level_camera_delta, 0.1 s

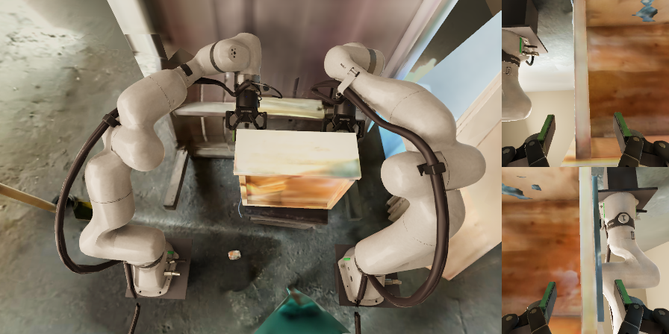R 307 892 484, -7 56 -83, 100 2 -7, 77. L -28 868 503, -4 56 -83, 100 0 -5, 76. Camera 1490, -1 91 42, 100 1 0

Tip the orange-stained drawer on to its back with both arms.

R505489518519498497503 L499489519518500499504
